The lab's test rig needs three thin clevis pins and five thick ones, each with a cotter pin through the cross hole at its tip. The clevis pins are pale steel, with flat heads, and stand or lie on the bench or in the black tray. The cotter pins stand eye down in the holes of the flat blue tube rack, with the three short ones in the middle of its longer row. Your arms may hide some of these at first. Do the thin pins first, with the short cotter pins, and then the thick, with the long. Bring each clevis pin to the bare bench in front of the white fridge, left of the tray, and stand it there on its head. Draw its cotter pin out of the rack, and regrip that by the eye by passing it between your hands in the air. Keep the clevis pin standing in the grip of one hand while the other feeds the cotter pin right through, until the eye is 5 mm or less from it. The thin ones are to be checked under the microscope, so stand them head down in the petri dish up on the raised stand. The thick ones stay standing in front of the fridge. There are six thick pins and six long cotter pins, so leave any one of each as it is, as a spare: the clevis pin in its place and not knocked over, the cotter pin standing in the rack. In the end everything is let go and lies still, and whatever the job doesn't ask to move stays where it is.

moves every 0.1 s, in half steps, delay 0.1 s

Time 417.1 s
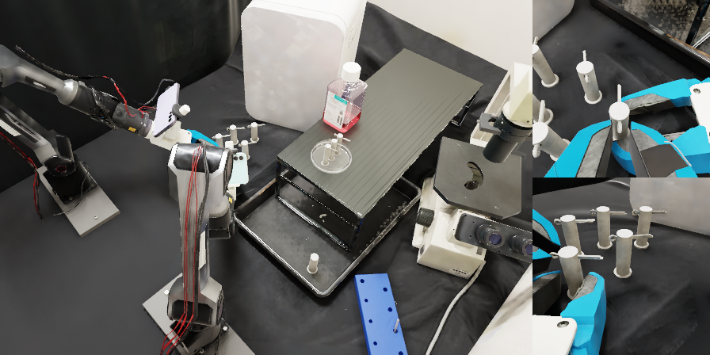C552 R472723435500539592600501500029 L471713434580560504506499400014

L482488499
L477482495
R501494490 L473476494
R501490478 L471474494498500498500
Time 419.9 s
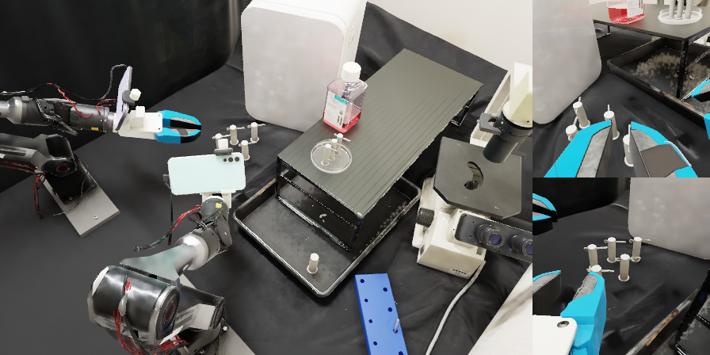C552 R473695410500538592600501499029 L461686434594531514511510401014

R501502496
hold
hold
hold
hold
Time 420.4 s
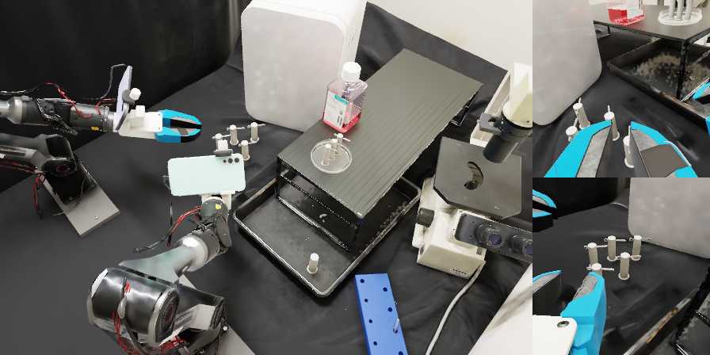C552 R473696410500538592600501499029 L461686434594531514511510401014

hold
hold
hold
hold
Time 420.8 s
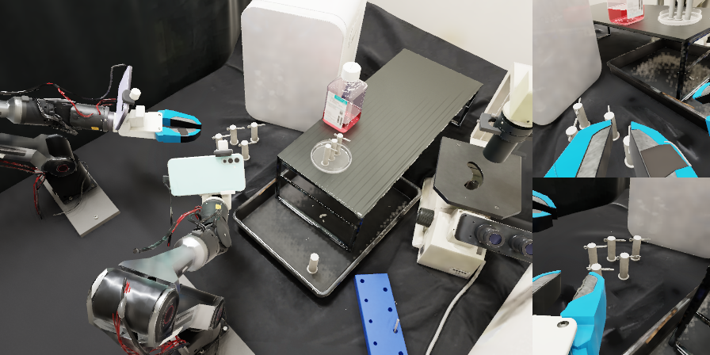C552 R473695410500538592600501499029 L461686434594531514511510401014

hold
hold
hold
hold
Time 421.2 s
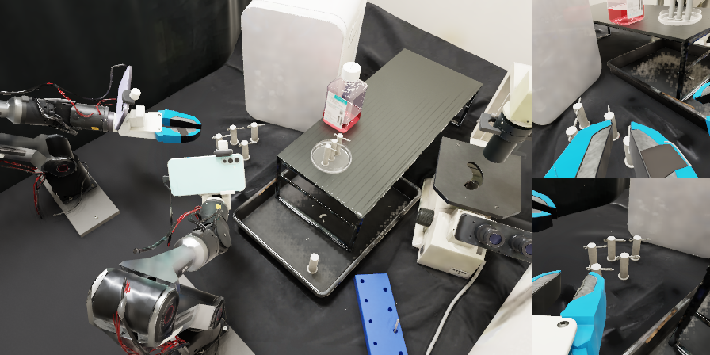C552 R473695410501538592600501499029 L461686434594531514511510401014

hold
hold
hold
hold
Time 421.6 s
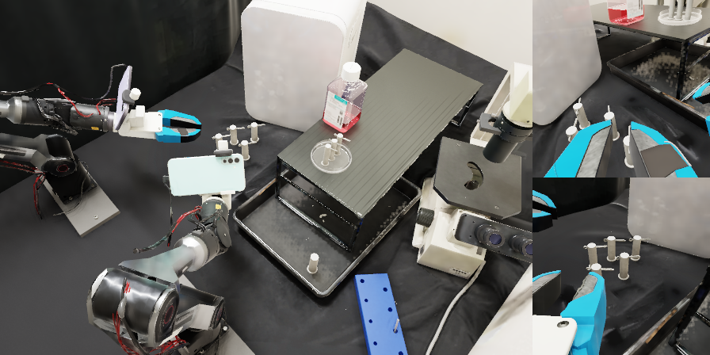C552 R473695410500538592600501499029 L461686434594531514511510401014

done
